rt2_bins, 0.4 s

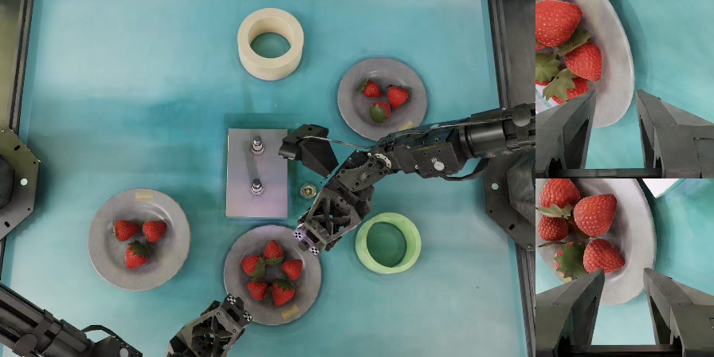R -86 -80 57, -40 38 -83, 60 -57 -56, 26. L -197 44 45, 44 -39 -81, -55 59 -59, 26. Camera -161 -4 793, 22 -1 -97, 1 -100 1

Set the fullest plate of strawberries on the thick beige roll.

0 125 131 111 128 128 127 148 132 124 114 128 129 129 157
